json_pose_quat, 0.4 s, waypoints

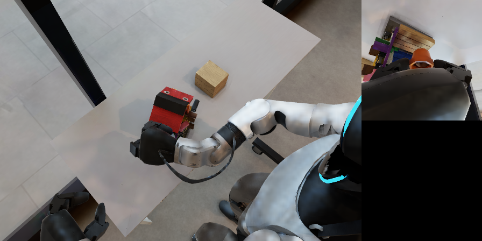R 332 85 121, 45 -31 -84, 57 82 0, 37, tips -21 64 130, -23 109 125, -51 43 53. L 294 280 222, 27 -67 -69, 96 27 11, 25, tips 20 64 126, 15 91 124, 47 33 51. Camera 134 191 719, 28 -30 -91, -73 -68 0
{"right": {"position": [0.332, 0.085, 0.121], "rotation": [0.274, 0.287, 0.914, -0.085], "gripper": 0.037, "thumb": [-0.021, 0.064, 0.130], "index": [-0.023, 0.109, 0.125], "middle": [-0.051, 0.043, 0.053]}, "left": {"position": [0.294, 0.280, 0.222], "rotation": [0.340, 0.572, 0.721, -0.194], "gripper": 0.025, "thumb": [0.020, 0.064, 0.126], "index": [0.015, 0.091, 0.124], "middle": [0.047, 0.033, 0.051]}}

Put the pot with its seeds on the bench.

{"right": {"position": [0.333, 0.086, 0.110], "rotation": [0.275, 0.287, 0.914, -0.085], "gripper": 0.014}, "left": {"rotation": [0.339, 0.573, 0.720, -0.194], "gripper": 0.030}}
